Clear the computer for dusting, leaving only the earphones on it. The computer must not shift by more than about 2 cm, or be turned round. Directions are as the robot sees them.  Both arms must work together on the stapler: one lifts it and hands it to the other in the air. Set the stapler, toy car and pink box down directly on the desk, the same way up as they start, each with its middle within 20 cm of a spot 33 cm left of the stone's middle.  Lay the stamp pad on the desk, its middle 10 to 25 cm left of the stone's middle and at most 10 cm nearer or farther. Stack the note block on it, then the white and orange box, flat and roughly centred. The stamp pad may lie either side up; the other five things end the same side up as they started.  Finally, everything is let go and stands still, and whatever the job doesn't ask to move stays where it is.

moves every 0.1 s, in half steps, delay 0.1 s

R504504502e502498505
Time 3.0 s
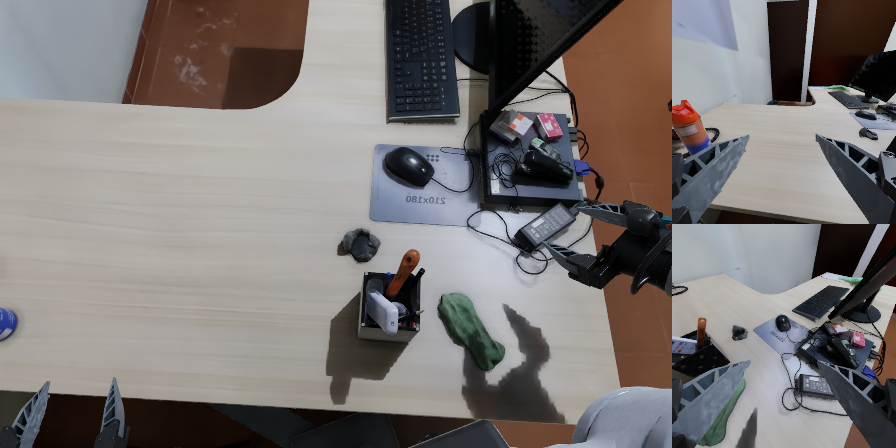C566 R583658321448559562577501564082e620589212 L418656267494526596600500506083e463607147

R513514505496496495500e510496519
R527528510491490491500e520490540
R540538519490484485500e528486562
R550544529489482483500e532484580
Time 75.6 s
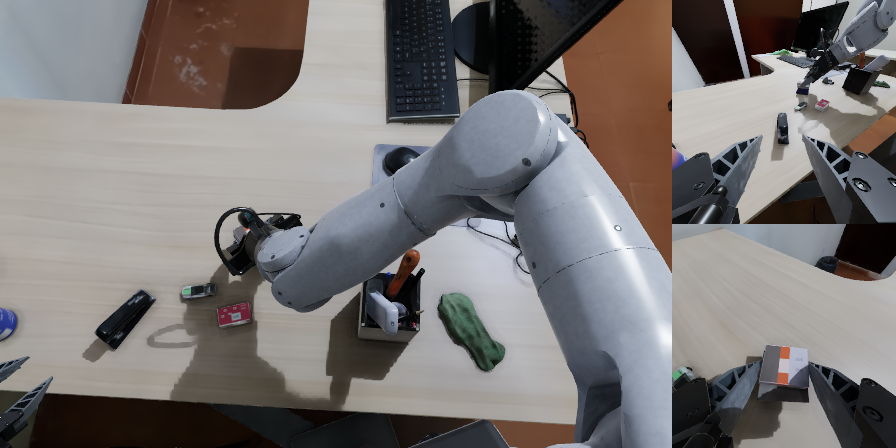C566 R459696334459574552578500562052e543596313 L392675273548548573583500445049e412613176

hold
hold
hold
R497506501
R497512501
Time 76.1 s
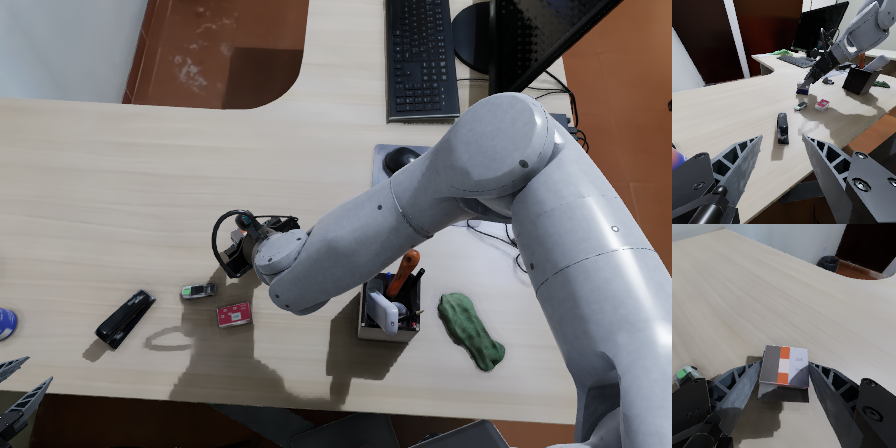C566 R458696334459574552578500562052e543597313 L392675273548548573583500445049e412613176

R500520500
R501524498
R501520498
R499512497
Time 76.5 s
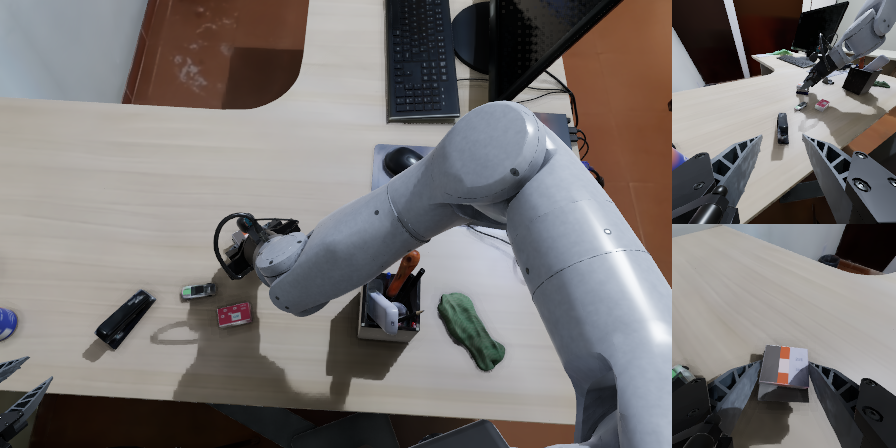C566 R458700334459575552578500562052e542599312 L392675273548548573583500445049e412613176

R498506499502498501523
R501504498500498500523
R503504499500500500518
hold
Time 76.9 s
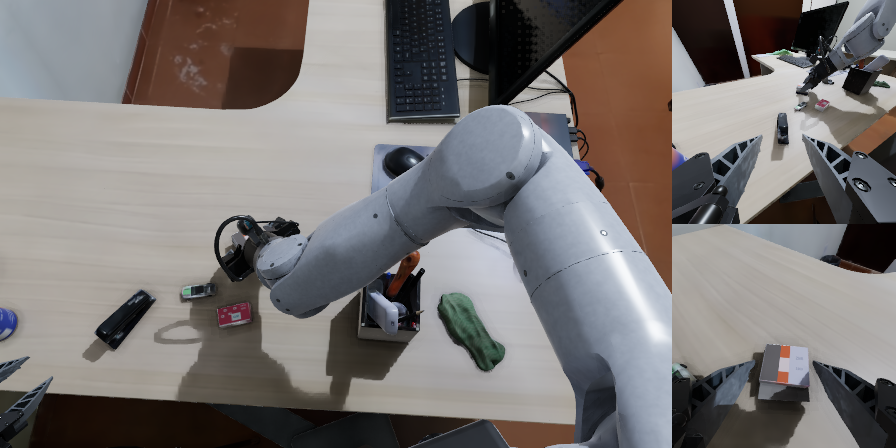C566 R458701334458574552578500562072e542600312 L392675273548548573583500445049e412613176

hold
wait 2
R506486494
R511470488
R518440480500500500506
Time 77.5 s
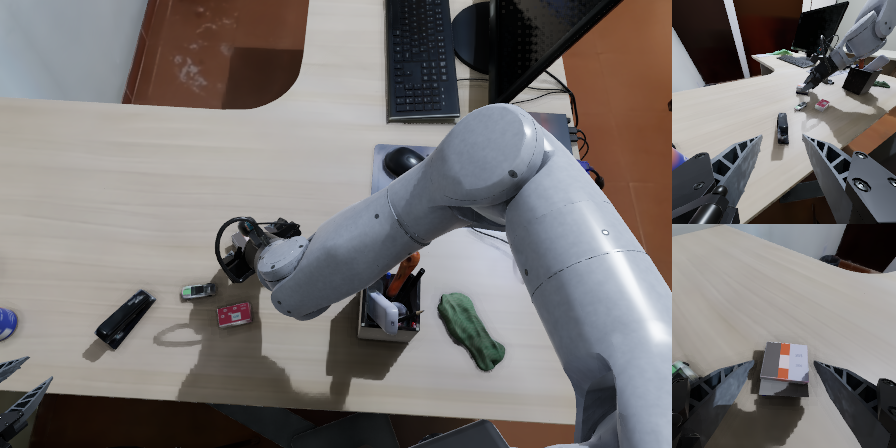C566 R459699332458574553578500562073e543599312 L392675273548548573583500445049e412613176

R522418475500500500506
R518418478499500502508
R517430482499500502505
R509460491
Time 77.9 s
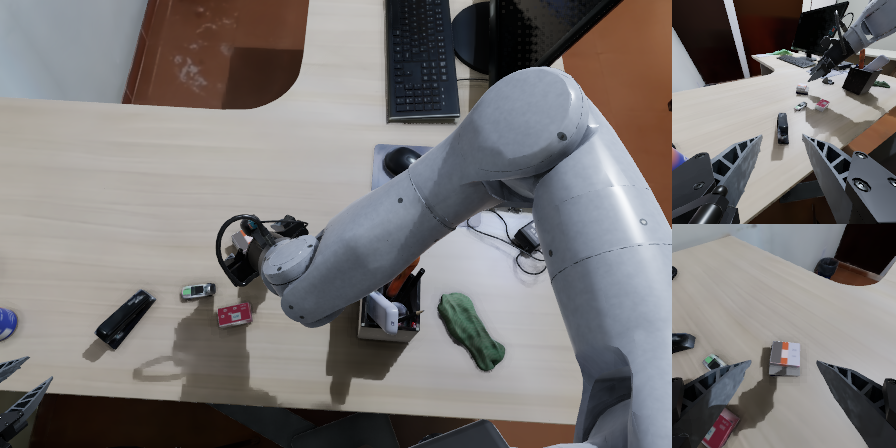C566 R463686327459575552578500562081e547590315 L392675273548548573583500445049e412613176

R503484499
hold
hold
hold
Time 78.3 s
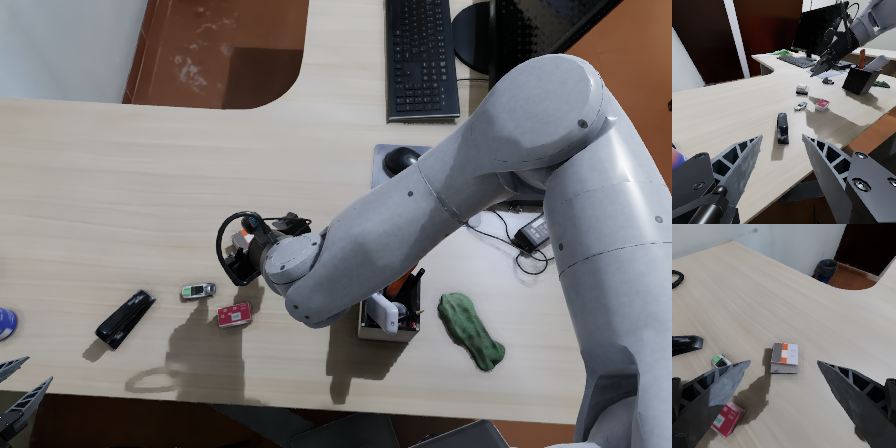C566 R463682327458574552578500563082e549587315 L392675273548548573583500445049e412613176

hold
hold
hold
hold
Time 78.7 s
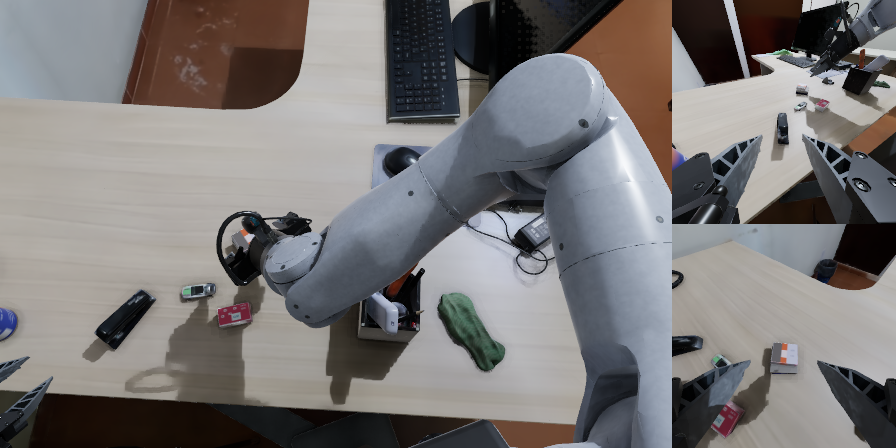C566 R464682327458574552578500562082e549587315 L392675273548548573583500445049e412613176

hold
hold
hold
hold
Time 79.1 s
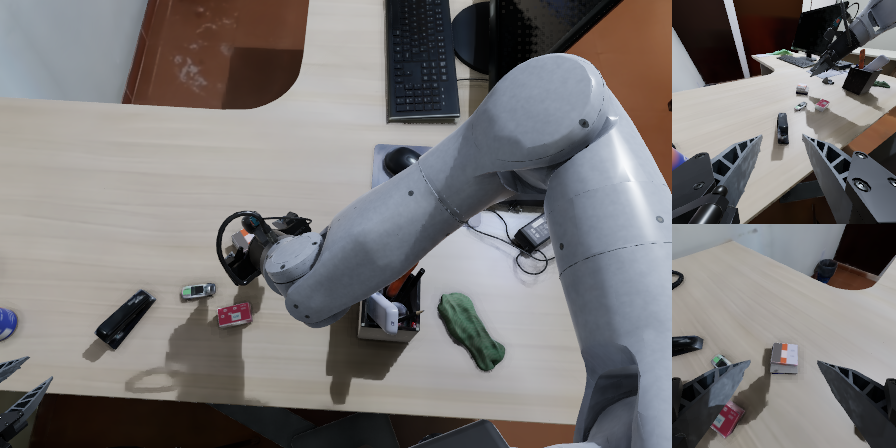C566 R464682327458574552578500562082e549587315 L392675273548548573583500445049e412613176

hold
hold
hold
hold
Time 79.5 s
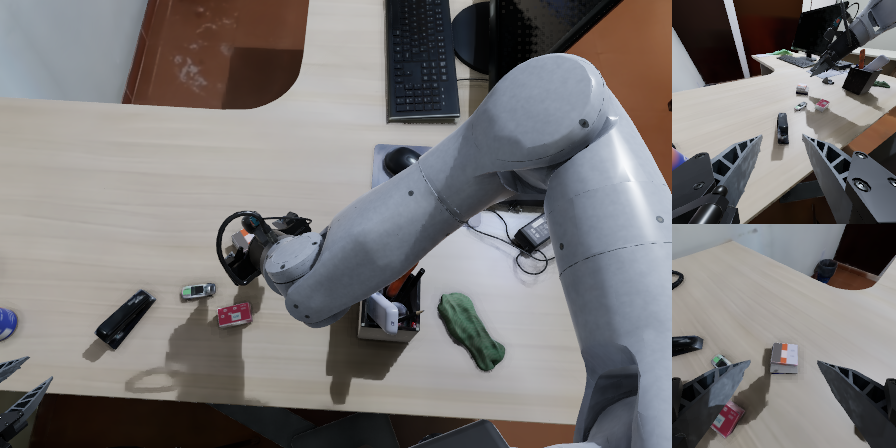C566 R464682327458574552578500562082e549587315 L392675273548548573583500445049e412613176

done
